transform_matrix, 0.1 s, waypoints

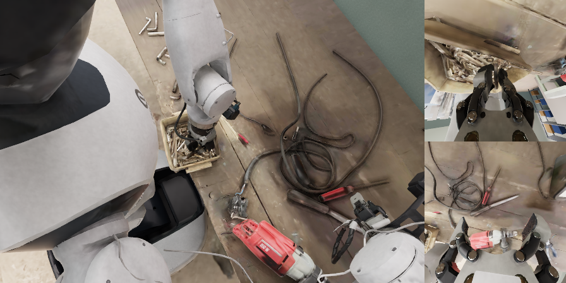R 460 -348 220, 55 14 -82, 26 -97 1, 120. L 215 -7 41, -18 -14 -97, 28 -96 9, 9. Camera 145 -233 775, 14 30 -94, 91 -42 0
right matrix: 0.791 0.262 0.554 0.460 0.221 -0.965 0.142 -0.348 0.571 0.010 -0.821 0.220; gripper: 0.120
left matrix: 0.943 0.282 -0.177 0.215 0.259 -0.955 -0.144 -0.007 -0.210 0.090 -0.974 0.041; gripper: 0.009

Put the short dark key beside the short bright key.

left matrix: 0.944 0.285 -0.167 0.216 0.261 -0.953 -0.152 -0.008 -0.202 0.099 -0.974 0.078; gripper: 0.000
